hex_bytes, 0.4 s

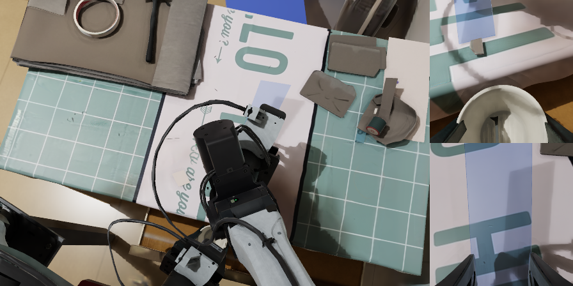R 64 729 187, 23 74 64, 92 5 -40, 42. L -5 793 13, 49 45 74, 83 0 -55, 51. Camera 767, 0 97 24, 100 0 0

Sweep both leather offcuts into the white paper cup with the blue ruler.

6F684170D80282B80EB0A8008008008008008007DF
